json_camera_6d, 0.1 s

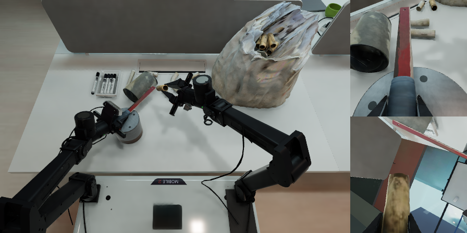R -37 -107 804, -78 -31 55, -43 90 -10, 23. L -214 -1 864, 54 -41 74, 79 55 -27, 26. Camera 879, 1 -51 -86
{"right": {"position": [-0.037, -0.107, 0.804], "rotation": [0.460, 0.315, 0.830, -0.430, 0.897, -0.103], "gripper": 0.023}, "left": {"position": [-0.214, -0.001, 0.864], "rotation": [0.298, -0.726, -0.620, 0.790, 0.552, -0.266], "gripper": 0.026}}

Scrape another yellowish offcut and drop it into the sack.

{"right": {"position": [0.007, -0.143, 0.774], "rotation": [0.673, 0.036, 0.739, -0.329, 0.909, 0.256], "gripper": 0.000}, "left": {"position": [-0.210, 0.011, 0.868], "rotation": [0.298, -0.748, -0.593, 0.775, 0.553, -0.307], "gripper": 0.000}}
